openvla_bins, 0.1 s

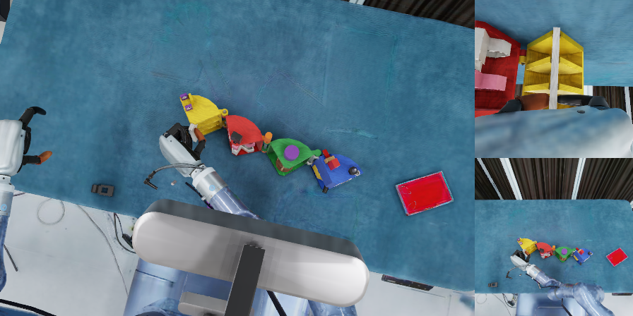R -108 -72 1030, 32 -69 65, -94 -33 11, 8, tips 4 104 102, -8 114 130, -13 79 74, -29 85 66, -47 88 59. L -407 -49 903, 47 -21 86, -2 -97 -22, 77, tips 1 85 130, 13 154 135, 23 76 92, 36 81 76, 55 87 71. Camera 1103, 0 -18 -98

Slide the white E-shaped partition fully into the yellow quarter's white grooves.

128 127 128 128 128 128 0 128 128 128 128 128 128 128 128 128 128 128 128 128 128 128 128 128 128 128 128 128 204 128 128 128 128 128 128 128 128 128 128 128 128 128 128 128
